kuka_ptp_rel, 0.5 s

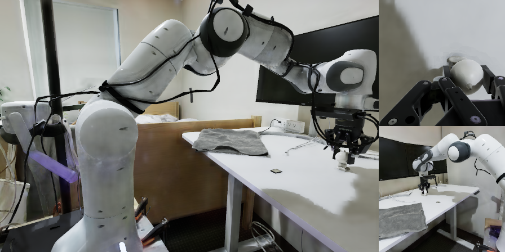R joints -4 40 -20 -73 14 112 -5, 705 -225 39, 0 -1 -100, 30 95 -1, 43. Camera -61 -440 261, 53 82 -19, 84 -54 1

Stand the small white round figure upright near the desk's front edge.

PTP_REL {A1 -0.08, A2 -0.22, A3 0.17, A4 -0.48, A5 -0.01, A6 0.54, A7 -0.10}
GRIP(3.2)
